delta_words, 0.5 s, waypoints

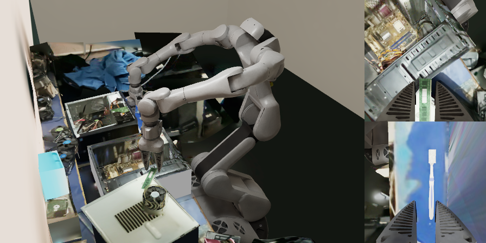R -275 1316 1944, -1 100 1, -93 0 -37, 47. L -127 1112 1265, 0 100 0, 97 0 -25, 47. Camera 1343, 0 56 83, 100 0 0

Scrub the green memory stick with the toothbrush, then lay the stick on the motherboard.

R down 11 near 3 tipaway 0 close 1 L down 11 away 3 tipaway 0 close 1
